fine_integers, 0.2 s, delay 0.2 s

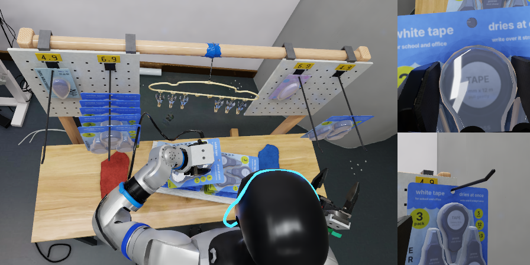R 165 -291 320, 74 -34 58, -42 -91 0, 80. L 251 16 187, 18 -78 -60, -98 -9 -17, 46. Camera -5 194 939, 41 -19 -89, -4 -98 19
16502,-29053,32003,12637,-2751,24380,7980,25118,1578,18677,17330,-17238,10343,4627

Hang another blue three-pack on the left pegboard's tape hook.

16505,-29059,32013,12621,-2765,24395,7980,23834,3486,21669,17313,-14912,14602,2840
